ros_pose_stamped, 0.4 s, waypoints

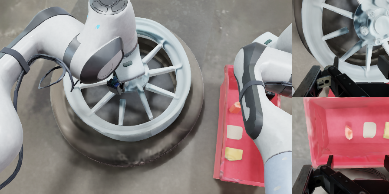R 617 -354 273, -1 0 -100, -100 -7 1, 88. L 510 48 375, -2 -3 -100, 98 -18 -1, 70. Camera 200 -78 1163, 32 7 -94, 22 -98 0
right_pose: {position: {x: 0.6172, y: -0.3536, z: 0.2727}, orientation: {x: 0.731, y: -0.682, z: -0.002, w: 0.003}}
right_gripper: {position: 0.0880}
left_pose: {position: {x: 0.5103, y: 0.0480, z: 0.3746}, orientation: {x: 0.769, y: 0.640, z: -0.018, w: 0.007}}
left_gripper: {position: 0.0700}

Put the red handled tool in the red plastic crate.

right_pose: {position: {x: 0.6172, y: -0.3535, z: 0.2727}, orientation: {x: 0.732, y: -0.682, z: -0.002, w: 0.002}}
left_pose: {position: {x: 0.5128, y: 0.0455, z: 0.3729}, orientation: {x: 0.769, y: 0.639, z: -0.019, w: 0.006}}
left_gripper: {position: 0.0699}
